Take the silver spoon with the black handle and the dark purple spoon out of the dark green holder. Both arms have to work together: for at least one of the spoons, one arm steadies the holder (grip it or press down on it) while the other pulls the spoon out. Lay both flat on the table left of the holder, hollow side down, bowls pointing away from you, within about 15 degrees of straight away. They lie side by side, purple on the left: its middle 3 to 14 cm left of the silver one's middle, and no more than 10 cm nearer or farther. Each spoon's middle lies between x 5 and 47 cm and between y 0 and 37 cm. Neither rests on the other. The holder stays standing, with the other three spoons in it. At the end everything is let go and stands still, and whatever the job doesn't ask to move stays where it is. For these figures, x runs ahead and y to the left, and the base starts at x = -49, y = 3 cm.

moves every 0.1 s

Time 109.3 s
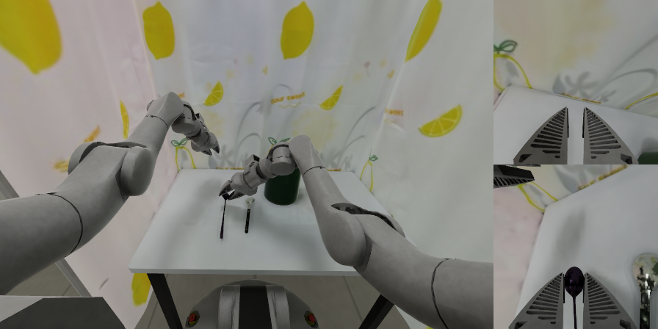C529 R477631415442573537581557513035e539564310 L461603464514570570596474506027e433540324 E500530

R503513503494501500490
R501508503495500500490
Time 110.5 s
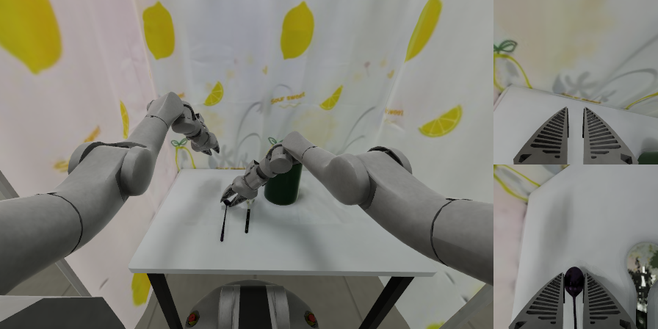C529 R478639416443578526581558504035e541544322 L461603464514570570596474506027e433540324 E500530

R500499502e497491502
R493499496
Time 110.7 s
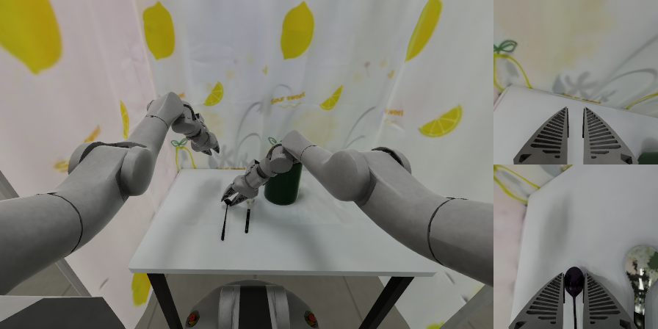C529 R478639416443578527581558504035e540542322 L461603464514570570596474506027e433540324 E500530

R497500498
R498500499
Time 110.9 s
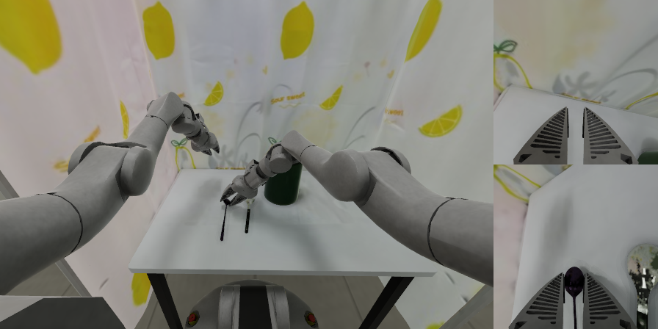C529 R477639416442578526581559504035e540542322 L461603464514570570596474506027e433540324 E500530

hold
R500500500500500500516
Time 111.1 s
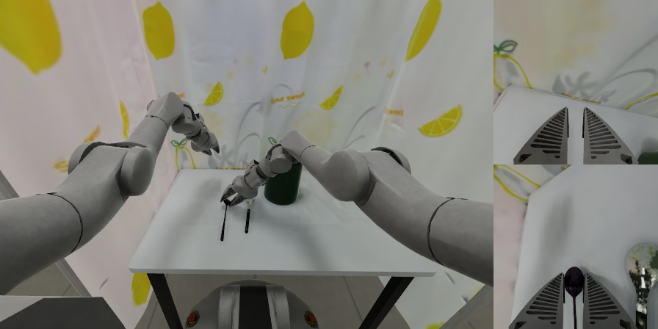C529 R477639416443578526581559504036e540542322 L461603464514570570596474506027e433540324 E500530

R500499500500500500516
R500500500500500500512
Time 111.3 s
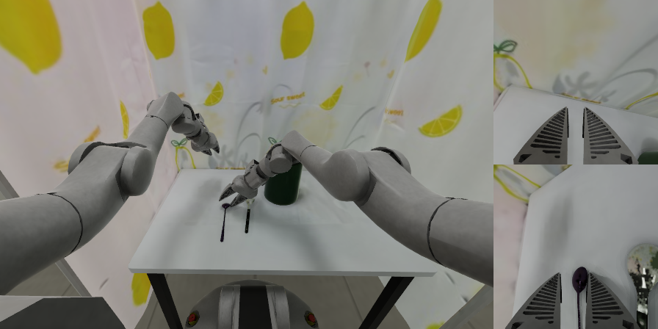C529 R477638416442577526581559504048e540542322 L461603464514570570596474506027e433540324 E500530

hold
R502494499502500500500
